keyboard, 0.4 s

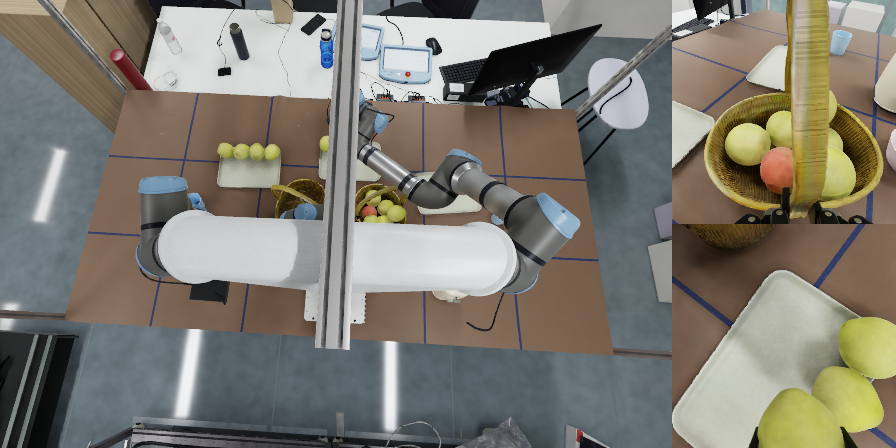R 71 1482 849, 1 100 -8, -55 7 83, 69. L 85 1458 482, 68 70 20, 35 -7 -94, 22. Camera 1587, 0 96 29, 100 0 0

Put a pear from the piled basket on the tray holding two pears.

R> d16 f18 w10 x40 L> x22
